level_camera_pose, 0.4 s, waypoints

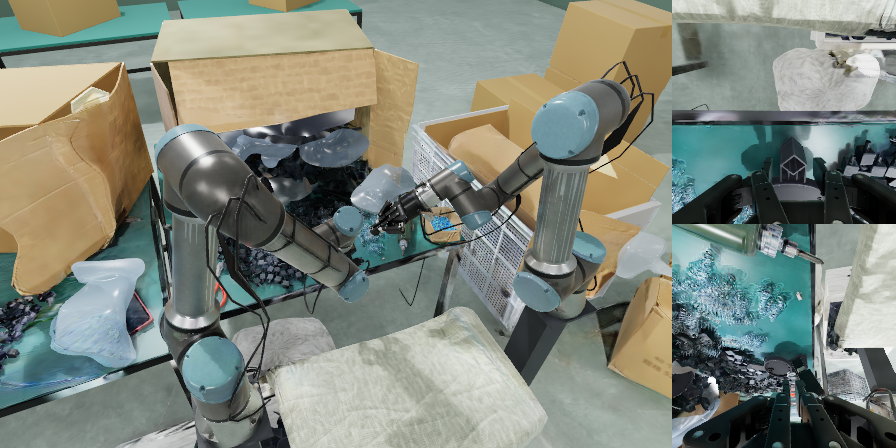R 119 874 966, -78 62 -11, 19 6 -98, 10. L -22 969 918, -18 90 39, -92 -3 -38, 50. Camera 1005, 0 66 75, 100 0 0
R530719492422562489519506402010 L494742479482590539408497462050

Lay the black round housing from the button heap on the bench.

R530719492422562489519506402000 L494717479492599515405497468027
